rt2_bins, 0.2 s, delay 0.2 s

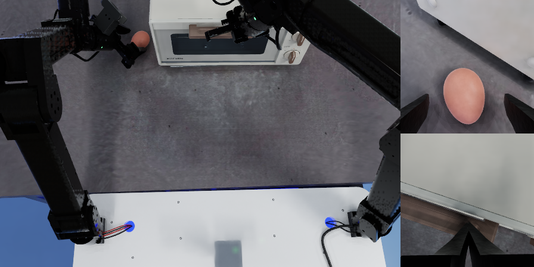R 379 -30 202, 44 13 -89, 31 -95 1, 0. L 471 221 38, 42 -59 -70, -80 -59 2, 75. Camera -44 59 789, 32 0 -95, -3 -100 -1

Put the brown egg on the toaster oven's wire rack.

0 128 128 128 128 128 128 255 129 126 126 128 128 128 40
